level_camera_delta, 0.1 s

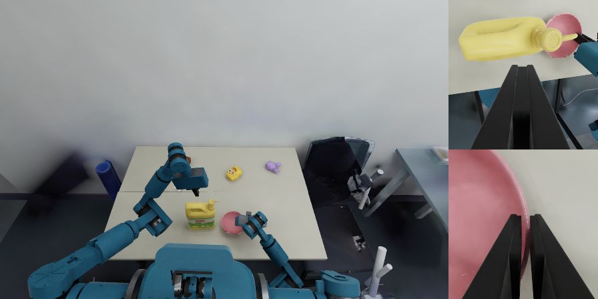R 149 1210 578, -13 93 35, 99 15 -2, 5. L -98 927 589, 21 98 0, 98 -21 -4, 0. Camera 1255, 2 73 68, 100 -3 0

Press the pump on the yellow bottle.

R498483503500500500495 L500500500500500500500
